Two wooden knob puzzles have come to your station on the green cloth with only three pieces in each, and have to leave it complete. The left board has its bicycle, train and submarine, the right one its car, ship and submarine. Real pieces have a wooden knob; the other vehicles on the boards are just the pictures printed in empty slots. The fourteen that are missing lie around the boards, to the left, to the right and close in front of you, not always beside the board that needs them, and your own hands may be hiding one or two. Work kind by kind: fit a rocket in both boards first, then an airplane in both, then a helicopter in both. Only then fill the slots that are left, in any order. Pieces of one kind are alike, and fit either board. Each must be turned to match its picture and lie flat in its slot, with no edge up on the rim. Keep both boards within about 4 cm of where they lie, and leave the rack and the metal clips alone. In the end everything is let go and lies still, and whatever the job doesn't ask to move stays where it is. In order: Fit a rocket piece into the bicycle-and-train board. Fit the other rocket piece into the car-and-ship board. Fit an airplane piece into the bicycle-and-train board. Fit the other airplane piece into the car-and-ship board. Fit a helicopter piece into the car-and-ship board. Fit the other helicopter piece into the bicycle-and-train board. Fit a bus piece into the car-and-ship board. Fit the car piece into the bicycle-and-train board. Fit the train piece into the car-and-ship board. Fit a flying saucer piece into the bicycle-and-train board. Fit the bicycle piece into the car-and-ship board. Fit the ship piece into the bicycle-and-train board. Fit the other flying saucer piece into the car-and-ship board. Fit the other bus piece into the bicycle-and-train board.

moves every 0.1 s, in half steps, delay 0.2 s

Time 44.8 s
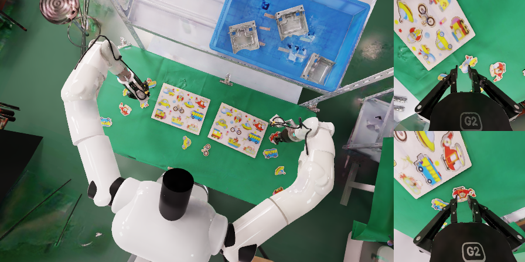C584 R599802268501600499578500563030e585677224 L423798323514598484420502441030e399679293

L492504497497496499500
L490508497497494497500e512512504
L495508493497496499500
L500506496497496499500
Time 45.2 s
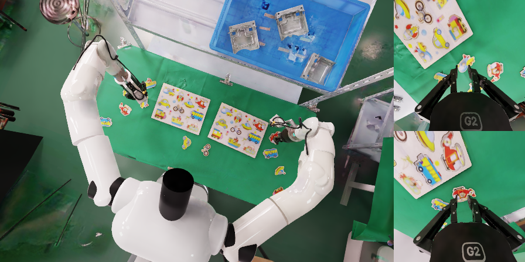C584 R599802268501600499578500563030e585677224 L420799322515597483421501438030e399679293

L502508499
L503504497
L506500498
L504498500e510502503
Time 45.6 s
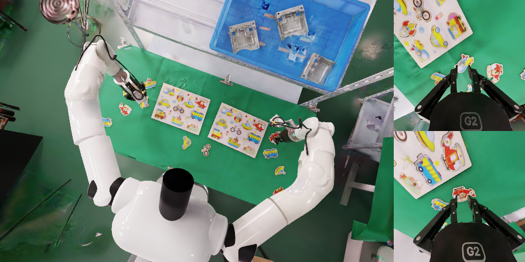C584 R599802268501600499578500563030e585677224 L419801321515597482423500436030e400681293

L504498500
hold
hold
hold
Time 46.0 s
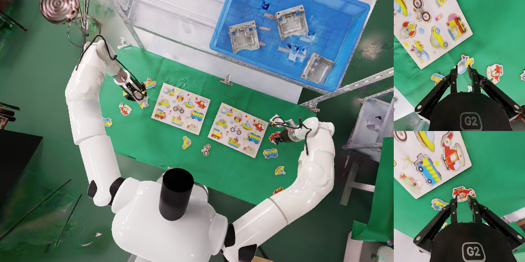C584 R599802268501600499578500563030e585677224 L420801321516597482423500436030e400681293

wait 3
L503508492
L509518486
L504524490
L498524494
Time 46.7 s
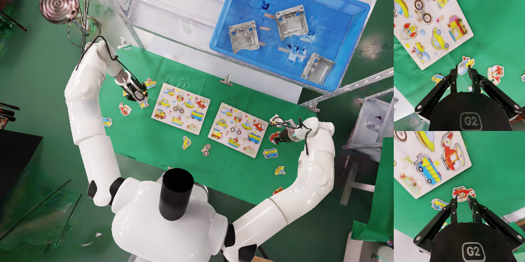C584 R599802268501600499578500563030e585677224 L421802321516597482423501436030e400681293

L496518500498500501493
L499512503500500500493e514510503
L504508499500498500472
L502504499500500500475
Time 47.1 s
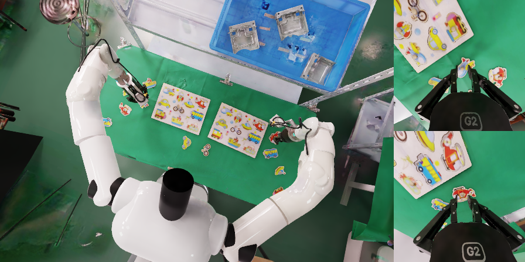C584 R599802268501600499578500563030e585677224 L421806320516597481423500437027e400683293

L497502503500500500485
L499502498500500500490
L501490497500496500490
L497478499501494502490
